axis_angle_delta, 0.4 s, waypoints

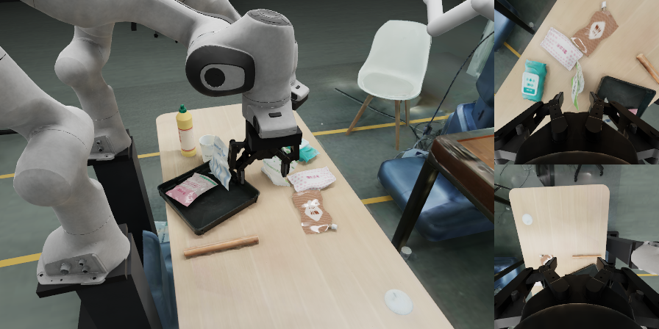R 403 -351 418, 0 0 -100, -100 2 0, 85. L 587 77 225, -1 0 -100, -74 -68 0, 55. Camera 232 -887 909, 19 75 -63, 97 -25 0

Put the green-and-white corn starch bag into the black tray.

right position: 0.0 0.0 0.0; rotation: 0.27 0.94 -0.22 0.1
left position: 0.1 -0.1 -5.4; rotation: -0.30 -0.23 -0.93 1.3; gripper: 5.5
